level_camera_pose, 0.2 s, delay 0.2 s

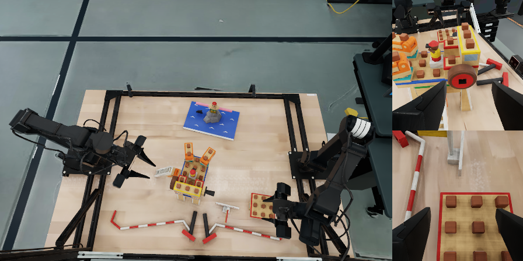R 262 938 105, -68 72 12, 15 -1 99, 58. L -166 798 218, 85 41 -33, -37 0 -93, 42. Camera 1034, 0 91 42, 100 0 0
R565735276432572512515499599058 L459699304585541467463500407042

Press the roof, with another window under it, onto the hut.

R566739276432572512515499599058 L459699304585541467463500407043
